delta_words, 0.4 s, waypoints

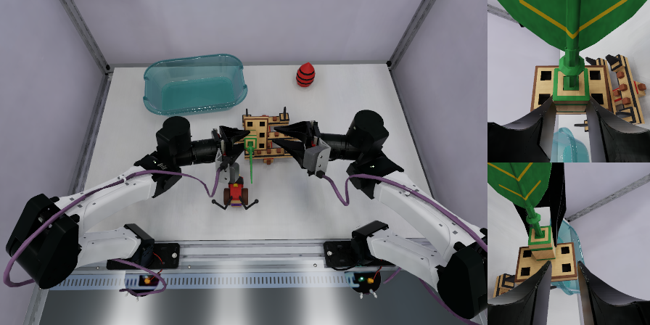R 75 591 391, -99 1 10, 4 -84 54, 27. L 0 642 416, 96 14 23, 0 86 -51, 31. Camera 872, -1 88 48, 100 1 0

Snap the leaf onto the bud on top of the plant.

R right 6 up 22 tipnear 9 cw 2 open 1 L left 40 down 10 away 30 tipnear 6 ccw 9 tipright 2 close 14
